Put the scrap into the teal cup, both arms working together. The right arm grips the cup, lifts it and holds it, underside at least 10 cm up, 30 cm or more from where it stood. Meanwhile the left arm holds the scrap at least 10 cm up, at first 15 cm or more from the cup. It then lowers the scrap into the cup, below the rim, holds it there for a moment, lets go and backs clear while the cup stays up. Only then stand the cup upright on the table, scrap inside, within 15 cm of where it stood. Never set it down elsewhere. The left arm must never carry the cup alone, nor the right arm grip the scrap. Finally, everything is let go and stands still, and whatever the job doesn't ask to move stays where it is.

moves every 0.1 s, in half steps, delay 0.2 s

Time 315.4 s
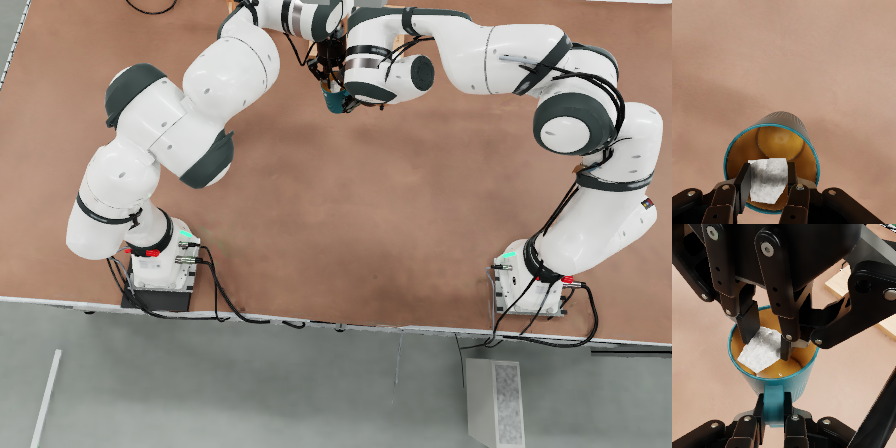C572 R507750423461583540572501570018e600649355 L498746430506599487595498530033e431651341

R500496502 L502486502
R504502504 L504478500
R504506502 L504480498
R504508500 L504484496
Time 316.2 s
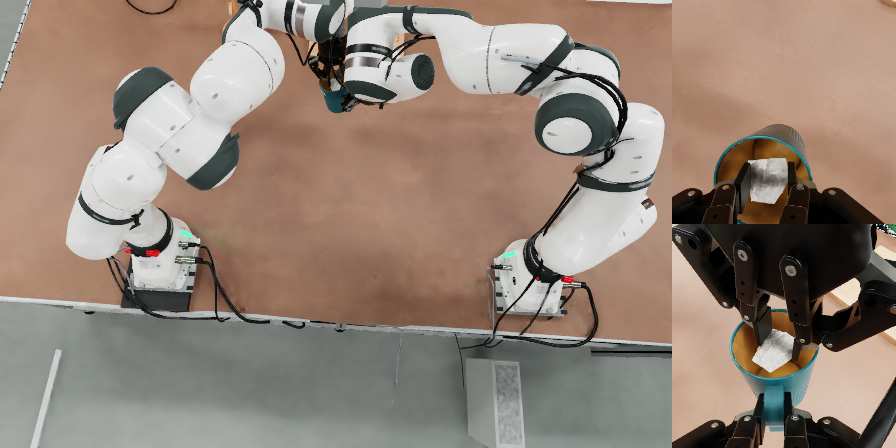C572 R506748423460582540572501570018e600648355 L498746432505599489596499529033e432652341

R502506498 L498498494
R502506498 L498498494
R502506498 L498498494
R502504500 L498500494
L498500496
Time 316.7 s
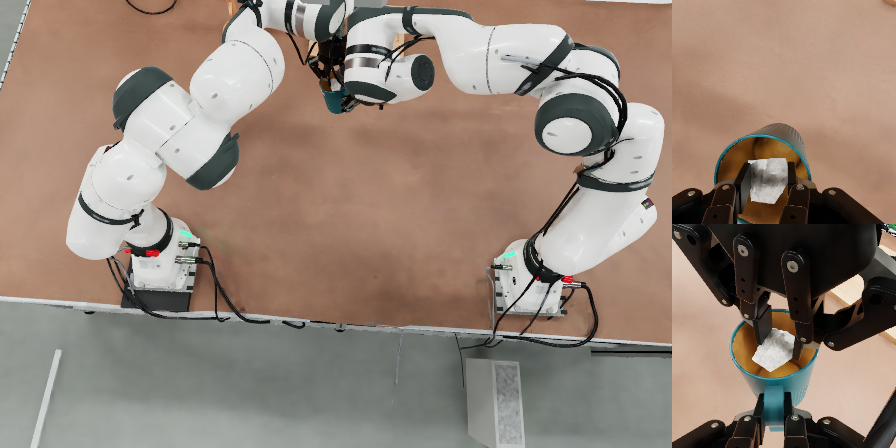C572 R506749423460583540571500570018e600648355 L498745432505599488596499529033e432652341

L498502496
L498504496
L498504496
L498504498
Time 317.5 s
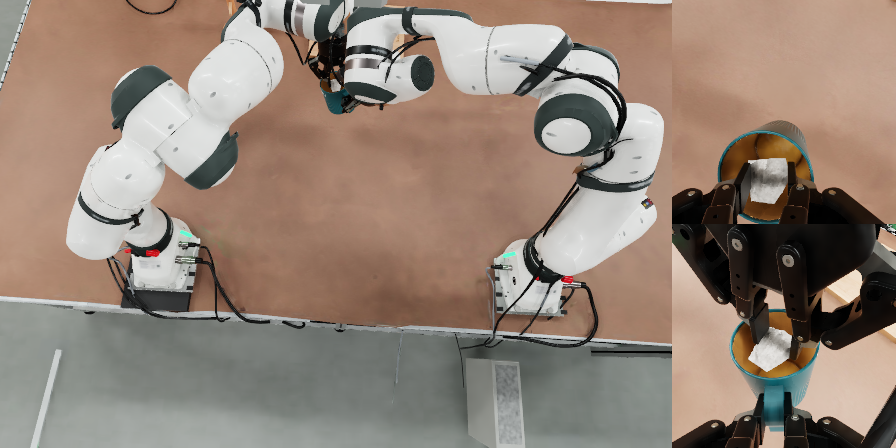C572 R507749423461583540571500570018e600648355 L498746431505599487596499529033e432652341

hold
hold
hold
hold
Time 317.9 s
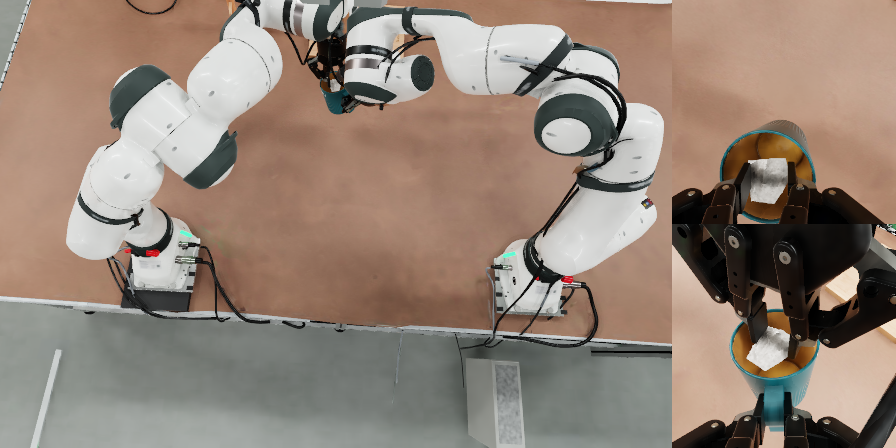C572 R507749423461583540571500570018e600648355 L498745431506599487595499530033e431652341

L500504502
L500506502
L498506502
L498508502
L496508502
L496508502
L496508502
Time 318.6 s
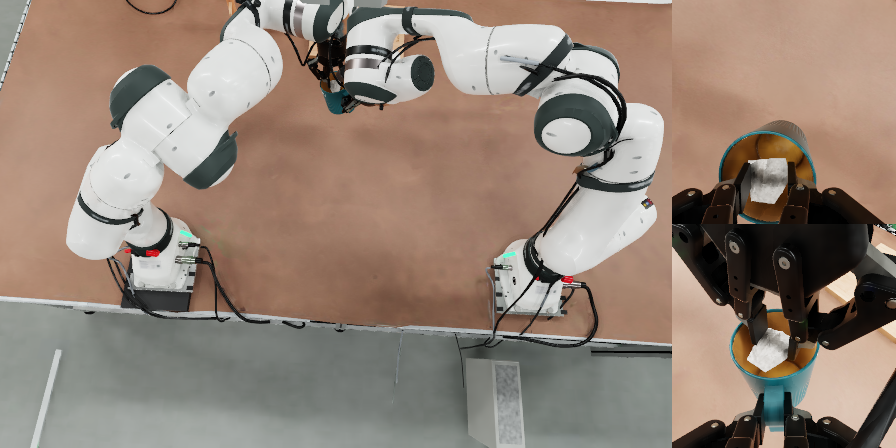C572 R507749423461583540571500570018e600648355 L498746431506599487595499530033e431652341

L498508500
L498508500
L498508500
L498508500
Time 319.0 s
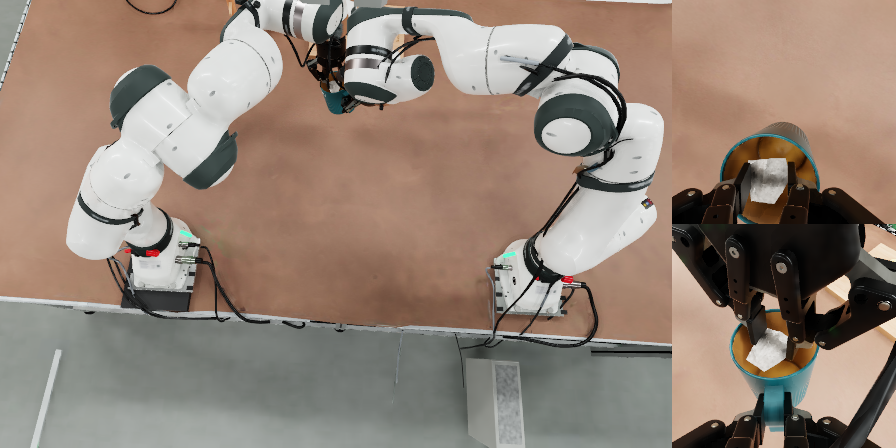C572 R507749423461583540571500570018e600648355 L497747431505599487595499530033e431652341

L498508502
L500506502
hold
hold
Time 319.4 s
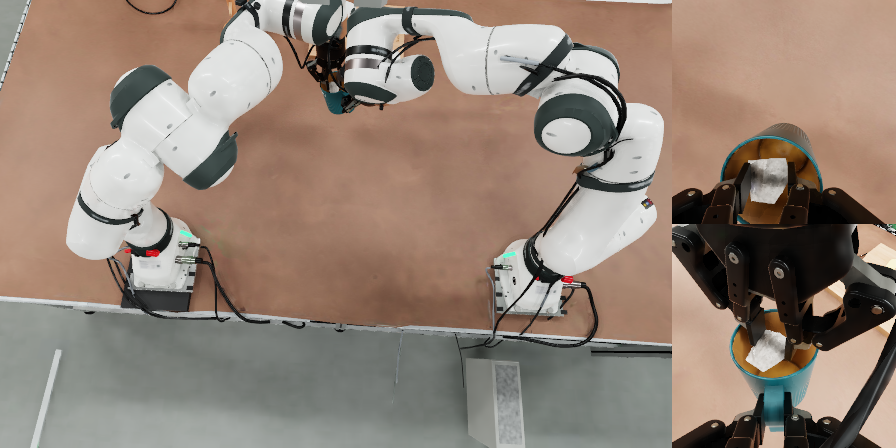C572 R507749423461583540571500570018e600648355 L497748431505599487595499531033e431652341

hold
L500502502500502500514
L500502502500502500506
L500502502500502500506
hold
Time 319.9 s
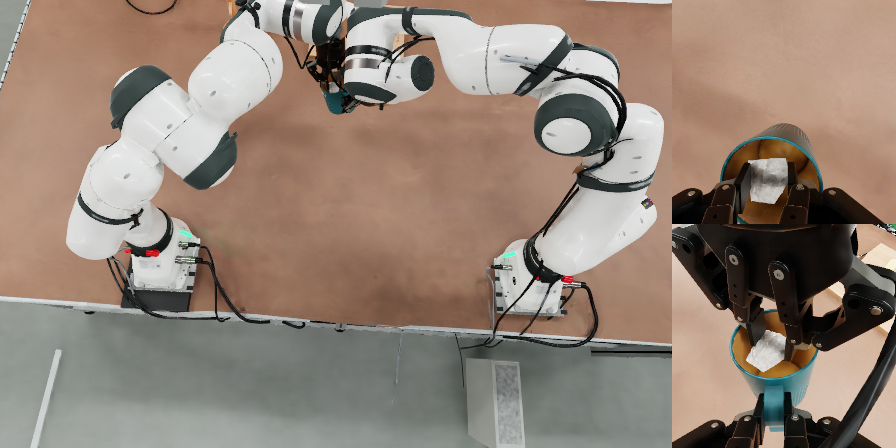C572 R507749423461583540571500570018e600648355 L497748431505599487595499531038e431652341

hold
hold
hold
hold
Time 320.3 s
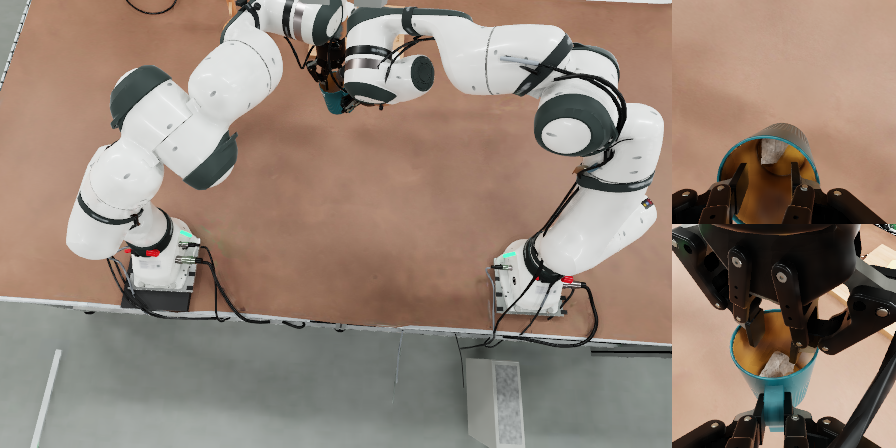C572 R506749423460582540571501570018e600648355 L497748431505599487595499530039e431652341

hold
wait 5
L500494502
L498484504
L496460506
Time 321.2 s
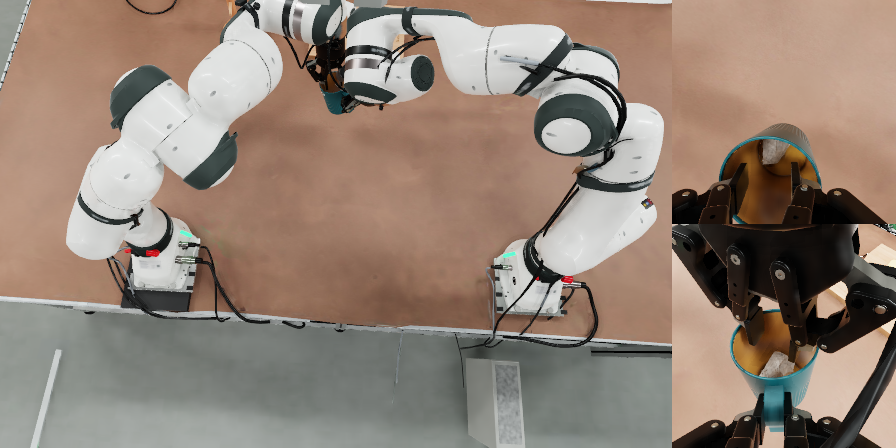C572 R506749423460583540571500570018e600648355 L497748431506599487595498530039e431652341

L493436510
L487416509502502500505
L482402505502502500505
L470400494500502500515
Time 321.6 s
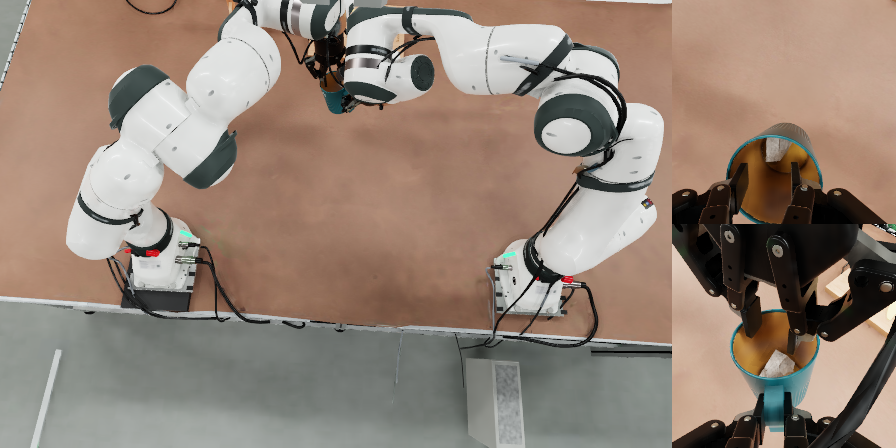C572 R507749423461583540572500570018e600648355 L496743433506599487595498530039e431651341

L457402485500502502511
L441406480500502502519
L432412476500502502510
R508502502e497494488 L422424473498500502517
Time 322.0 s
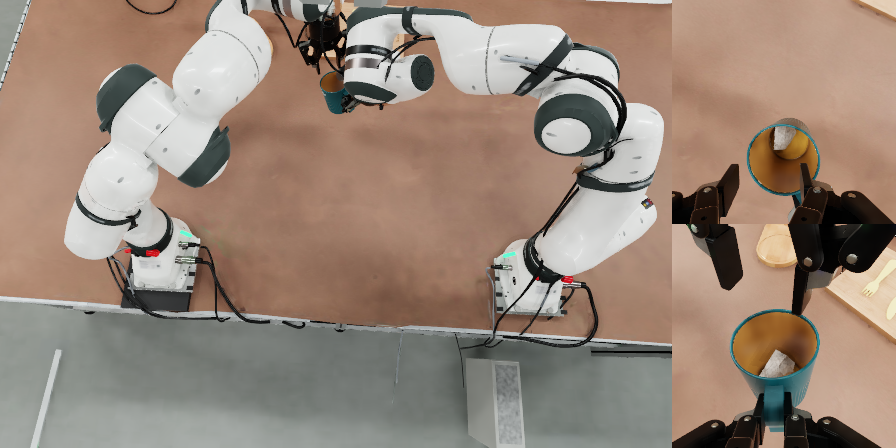C572 R507749423461583540572500570018e600648355 L492730433506599488595498530055e427647339

R516502503e501488484 L416434469496500500509
R539502508502502502490 L410448469496498500514
R555492511504504508490 L406456468496498500507
R573486510507506510490 L404466468496500500511
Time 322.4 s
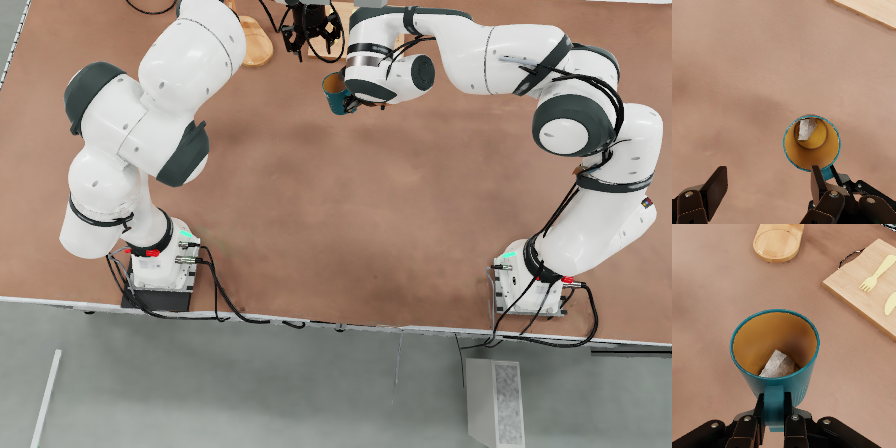C572 R509751424463584540572499569018e600648354 L482718432506599489596498529072e418641336

R590484503507506510490 L404474468494500500505
R600482500507508510490 L410484471494500500509
R604482498505510512490 L412494475
R606482498505510514490 L431504480496500502505
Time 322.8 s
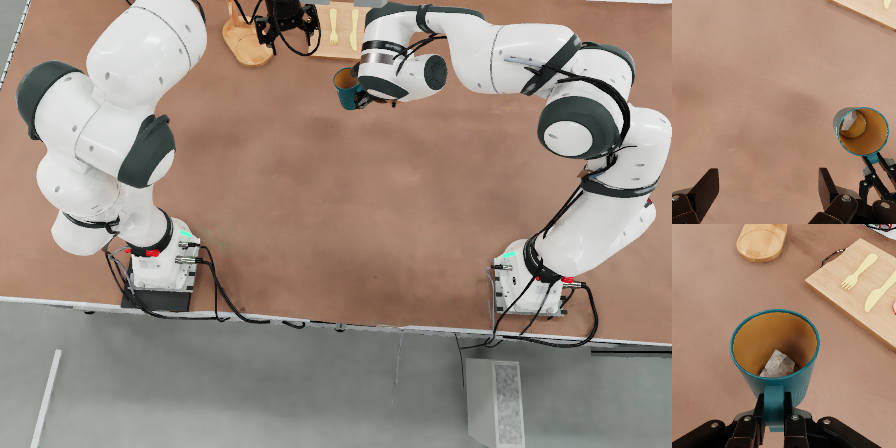C572 R519752429463582544574498567018e603644351 L468710430506599489595497530083e408635332

R606484498505512514490 L443510485
R606486500505512514490 L463516490498502506500
R602486498505512514490 L475520491498502508500
R598486496507510514490 L482522495498502508500
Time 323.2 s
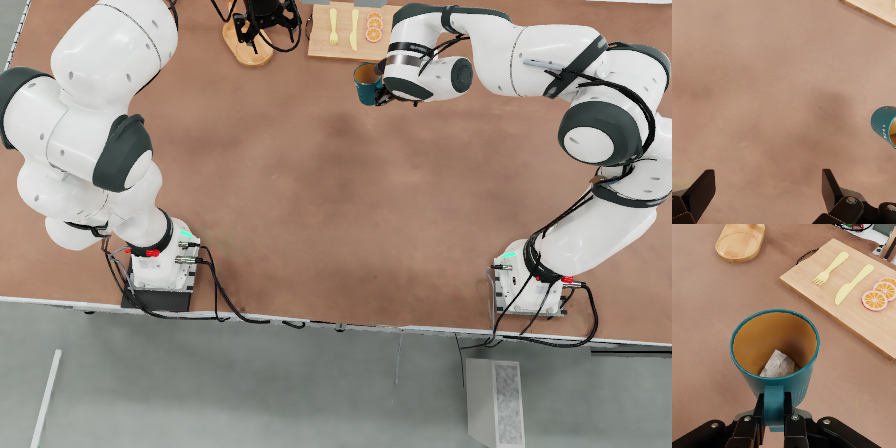C572 R534752432463580547577498564018e609639346 L461708428509599488595495531088e402632329

R594486494507510514490 L484522495498502508500
R592484490507510514490 L484520497498502508500
R590484491507508514490 L484520497498502508500
R590482493507506514490 L486518497500502508500
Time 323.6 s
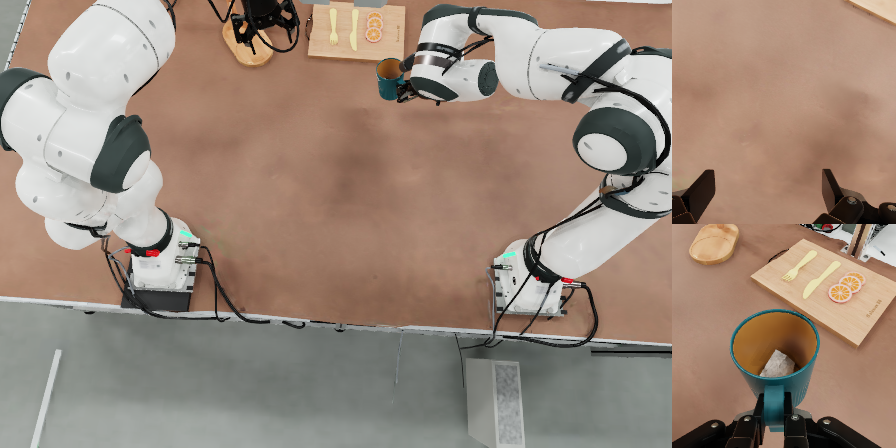C572 R549753435464578552581498559018e614635340 L460708427509599487595495531088e402632329

R592484496507506514490 L492514498
R592486496507508514490 L498508500
R594488500509506513490 L500502502
R594492502511506511490 L502500504
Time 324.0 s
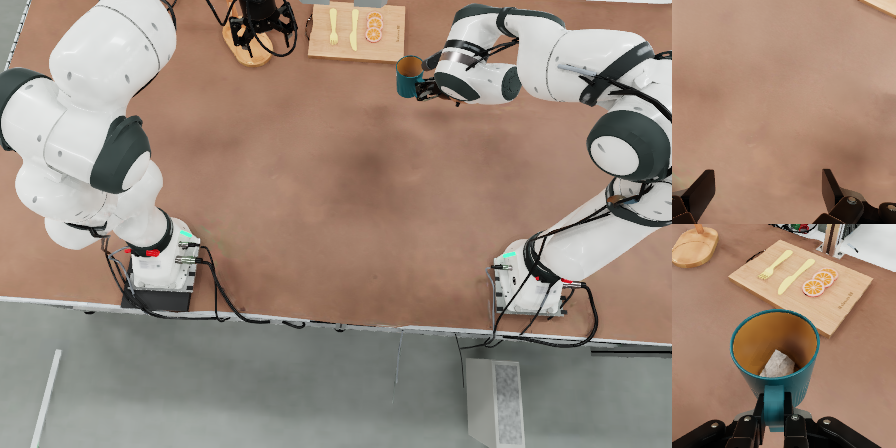C572 R562753437464576555583499555018e619632337 L458711427505599487596499530088e402632328

R594496504511508513490 L504500506
R592502504511508511490 L504500506
R590508505509508511490 L504500504
R586514503509506511490
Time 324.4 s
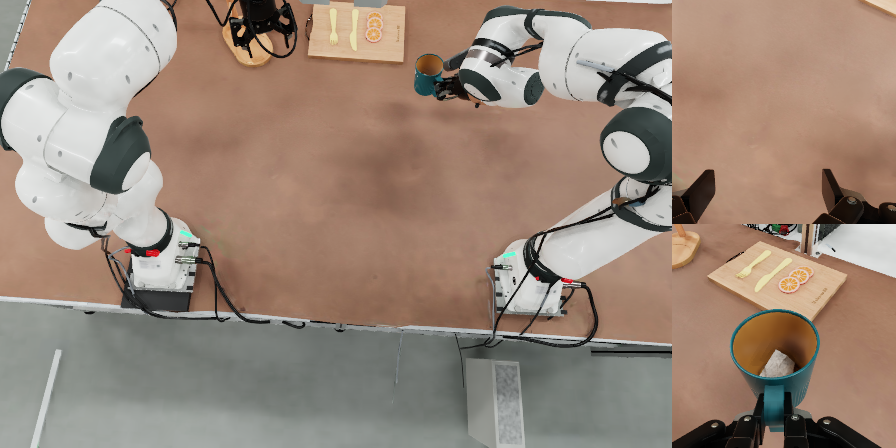C572 R576755440465573558585499552018e623631335 L458711427505599488596499529088e402632328

R582520503509506511490
R578530501509504510490
R576538501509504510490
R568550502508502508490
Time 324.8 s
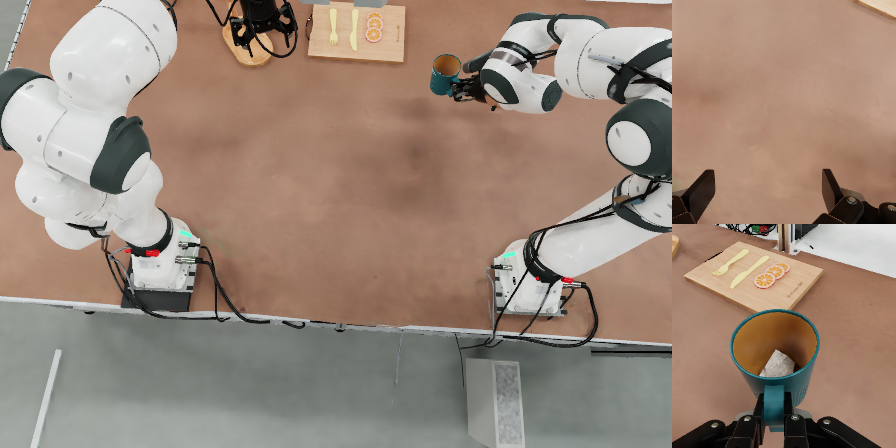C572 R589760442465571561587501549018e626631337 L458711427505599488596499529088e402632328

R562562504506502506490
R542550501504500504490
R532552502
R522548503
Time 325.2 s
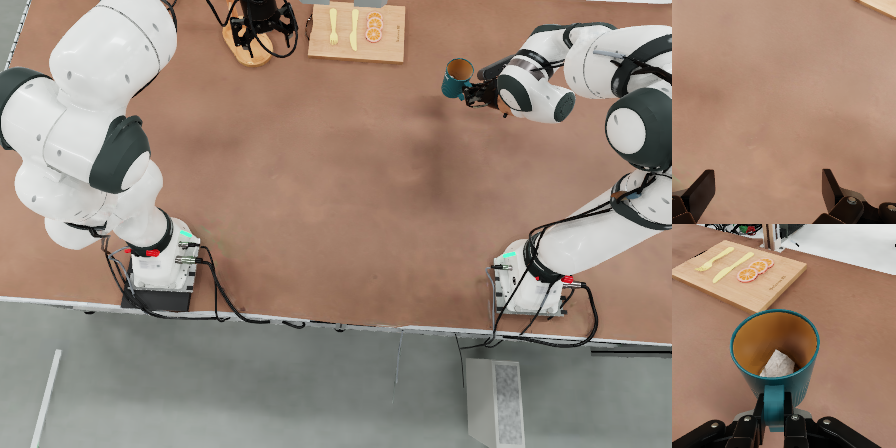C572 R599768443465569563588501548018e627632340 L459711427505599488595498530088e402632329

R520544503
R518540503
R514534503504502504490
R510528503504502504490e479512517
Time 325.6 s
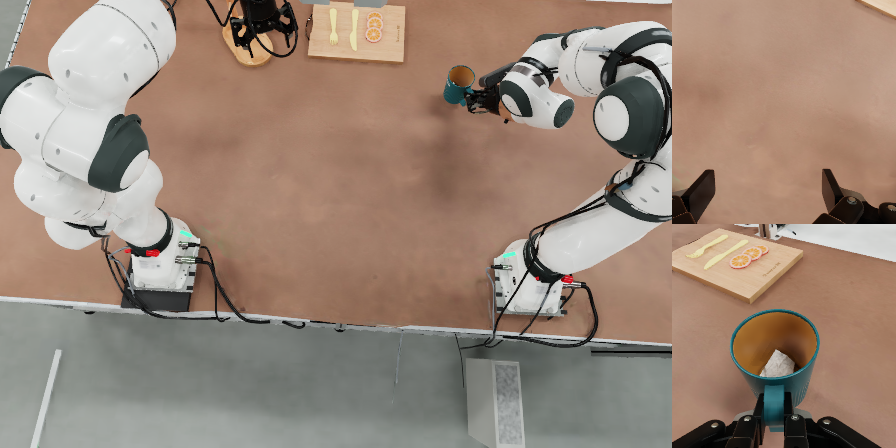C572 R601775443464570562588501548018e625634345 L458711427506599487595498530088e402632329

R508520504506502504490e479510511
R504512504506502504490
R498510500
R496510498504502504490
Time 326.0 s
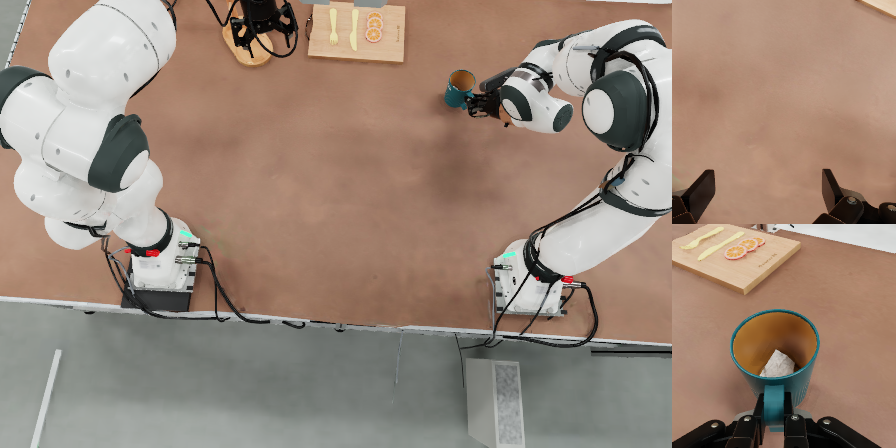C572 R603780443464569563587501549018e623636349 L459711427506599487595498530088e402632329

R498506500504504504490
R500506502504504504490
R500508502504504504490
R500506502504504504490e478504499
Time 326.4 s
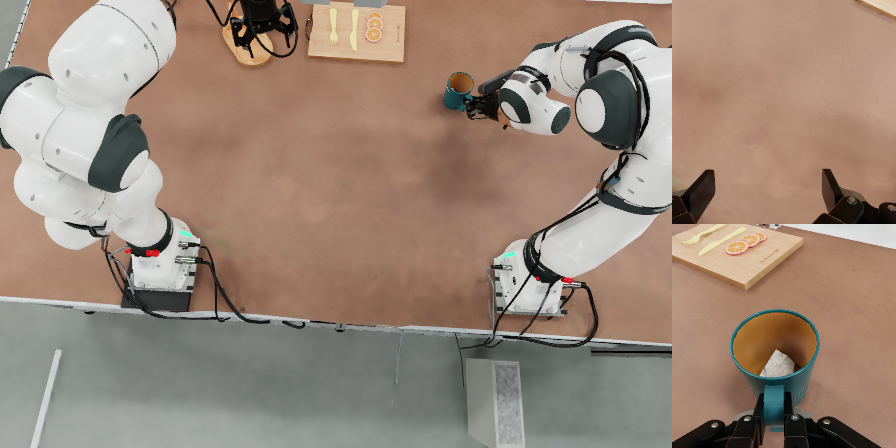C572 R602782443464569562587501549018e621637350 L459711427506599487595498530088e402632329

R500504502504504504490e480504499
R500504500502504504490
R498502496502504504490
R498502496502506504490
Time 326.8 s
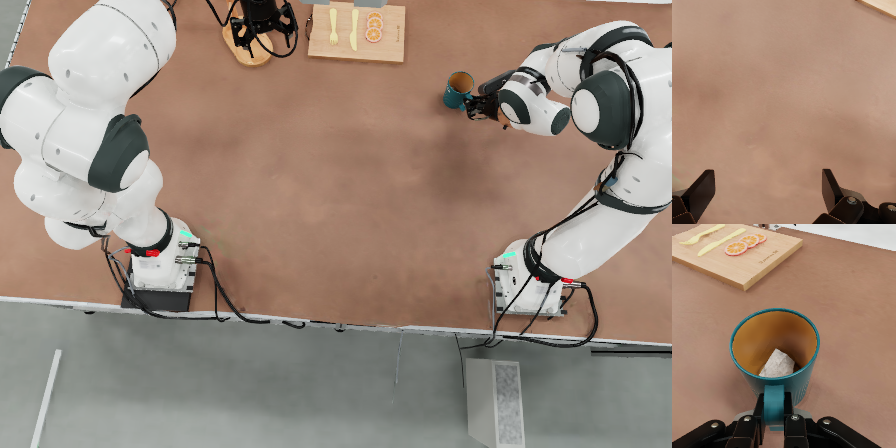C572 R603782444464569563587500550018e620637350 L459711427506599487595498530088e402632329

R498502496502506506490
R498502496
R500502496
R502502494
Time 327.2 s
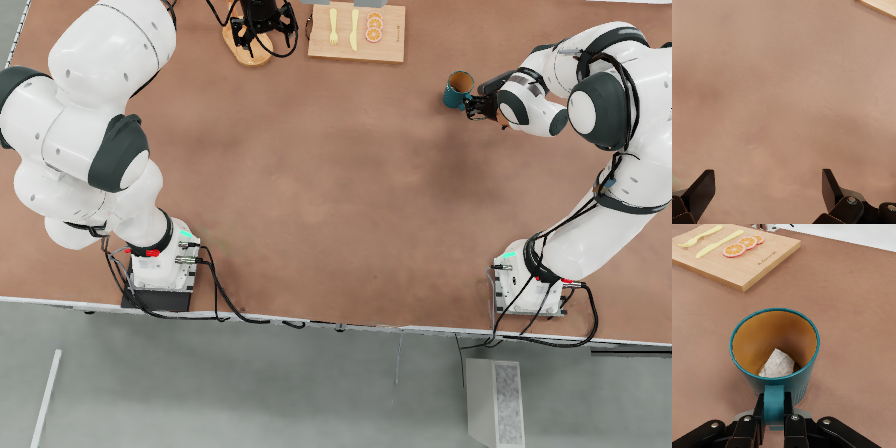C572 R602782444464568564588501548018e619637350 L459711427506599488595498530088e402632329

R502500496
R500500496
R500500496
R500500496
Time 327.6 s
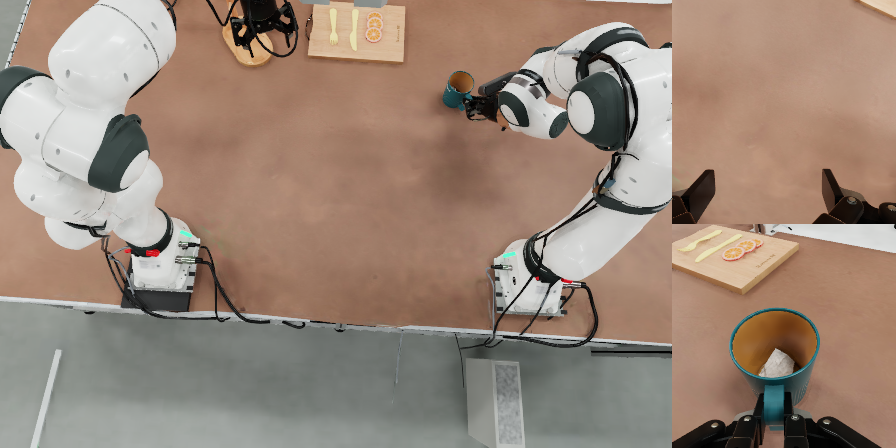C572 R602782444464567565588502547018e619638350 L459711427506599488595498530088e402632329

R500500496498498498526
R500500496498498498526
R500500496498498498526
R500500498500498498518
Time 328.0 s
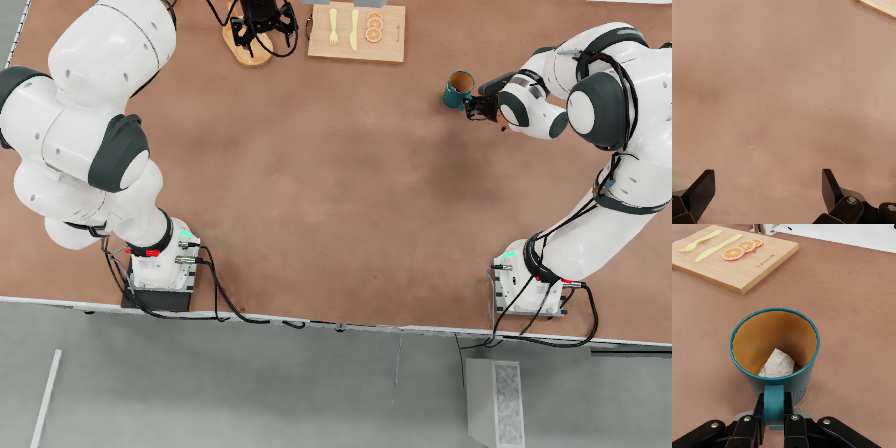C572 R602783444464567565588502547026e619638350 L459711427506599488595498530088e402632329

R502498502500500498505
R502496504
R502496504
R502496504
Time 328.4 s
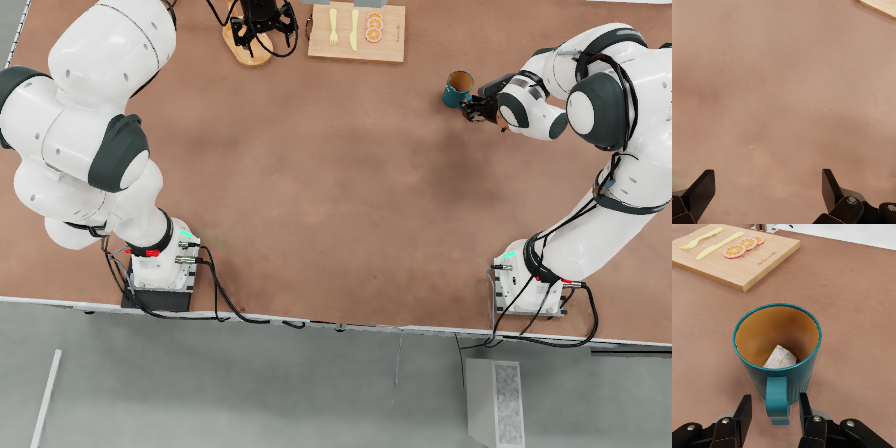C572 R602783443464567564588502547044e619638350 L459711427506599488595498530088e402632329

R500496504
R500494506
R500494506
R498494506
R502490498500500500520
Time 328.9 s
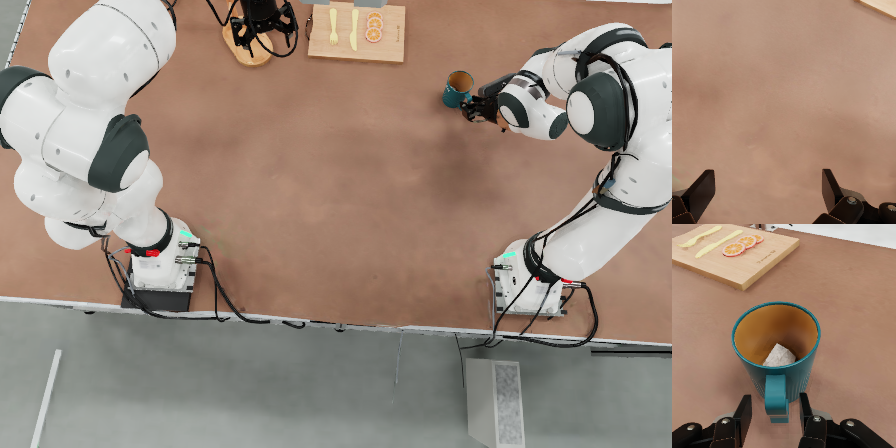C572 R603783443464568564588502547044e619638350 L459711427506599488595498530088e402632329

R504486492500500500520
R511472477500500502526
R518458463500498502513
R525444446502498502515
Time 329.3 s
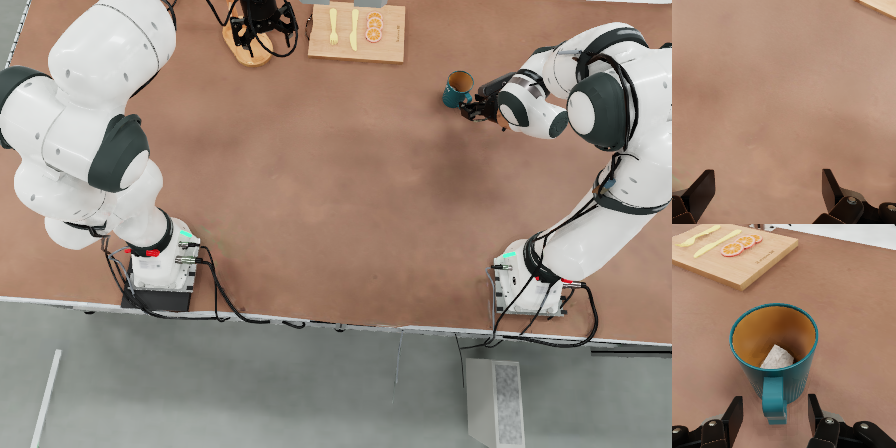C572 R603782443465568564588501547064e620637349 L459711427506599488595498530088e402632329

R530432434502498504508
R532428430502498506514
R530428430502498506507
R522440441504498506509
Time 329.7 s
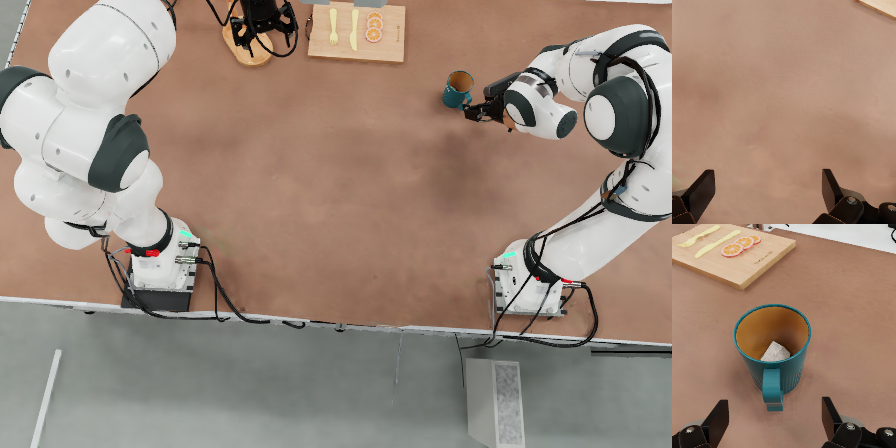C572 R607776438466569564588500547079e625633342 L459711427506599488595498530088e402632329

R517452453504498506500
R510470467502496506500
R509484477
R507492486
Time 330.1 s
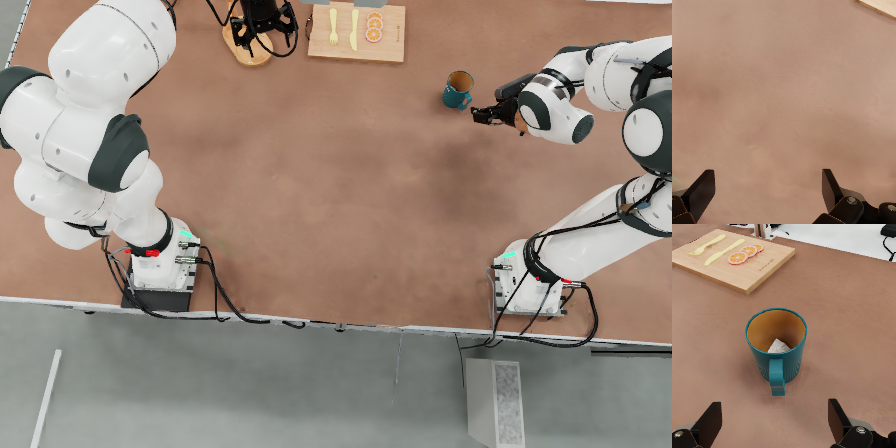C572 R609769432465568564588501547088e633629334 L459711427506599488595498530088e402632329

R507498490
R505498490
R505498490
R506496492
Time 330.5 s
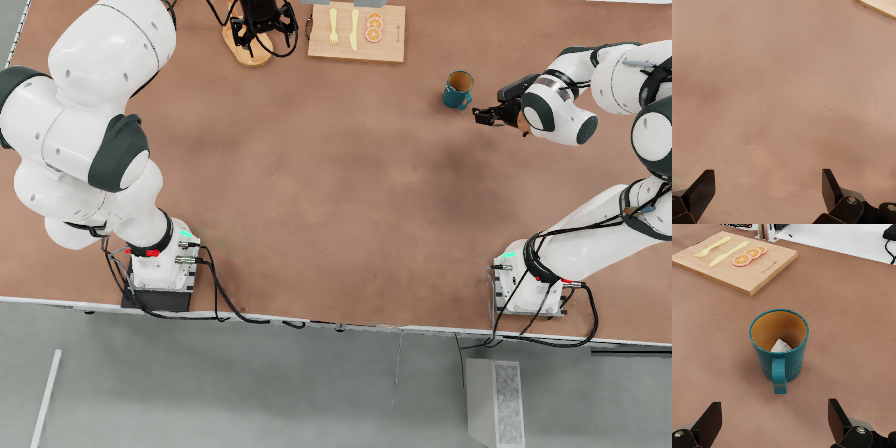C572 R609768431465568564588500548088e635629332 L459711427506599488595498530088e402632329

R502494494
R498492498
R494494500
R494496500
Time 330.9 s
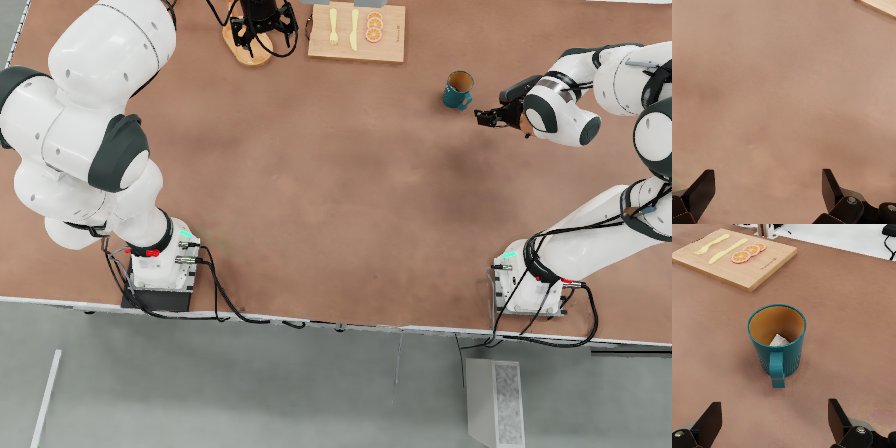C572 R611768430464569563588502548088e636629331 L459711427506599487595498530088e402632329

R496500500
R498502502
R498504502
R500504502
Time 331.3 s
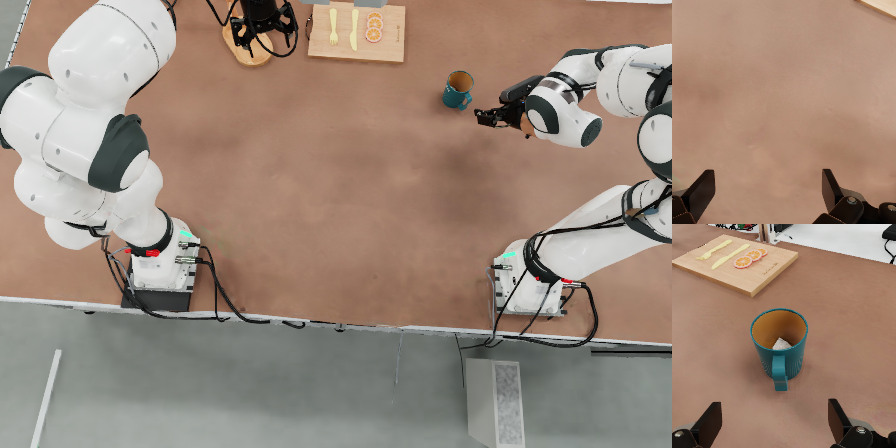C572 R610768429463567564588503548088e636628330 L459711427506599487595498530088e402632329

R500504502
R500504502
R500504502
R500504502
R500504502
R500504502
R500504502
R500504502
R500504502
R502504502
R502504502
R502504502
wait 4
R498498504
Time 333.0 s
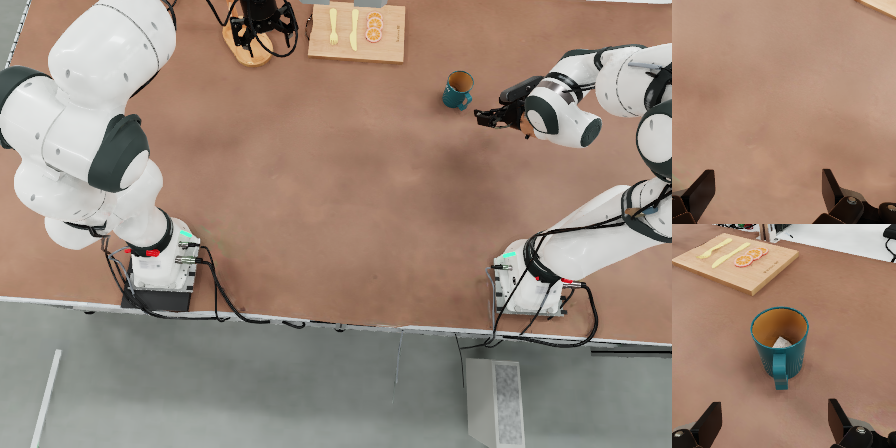C572 R610768429463568564588502548088e636628330 L459711427506599488595498530088e402632329

R498498504
hold
hold
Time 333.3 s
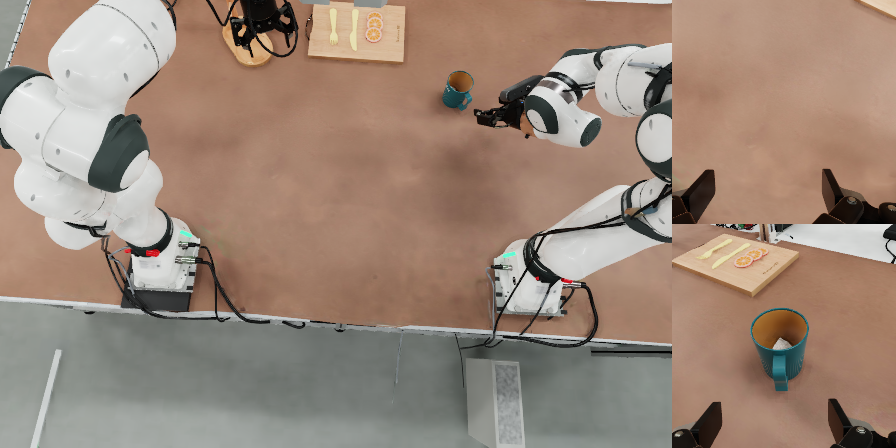C572 R610768430463568564588502548088e636628330 L459711427506599488595498530088e402632329

done
